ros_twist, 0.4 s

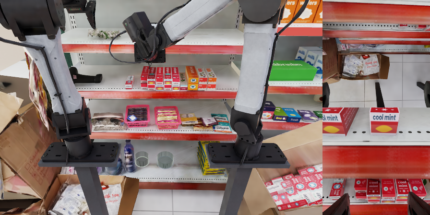R 343 47 188, 93 0 -36, 1 -100 1, 62. L 275 277 305, 44 -2 -90, 2 -100 3, 98. Camera -411 -5 414, 85 2 -52, 2 -100 -1

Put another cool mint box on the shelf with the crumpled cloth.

right_twist: {linear: {x: 0.016, y: 0.025, z: -0.247}, angular: {x: -0.09, y: -0.05, z: 0.07}}
right_gripper: {position: 0.063}
left_twist: {linear: {x: 0.000, y: 0.000, z: 0.000}, angular: {x: 0.00, y: 0.00, z: 0.00}}
left_gripper: {position: 0.098}
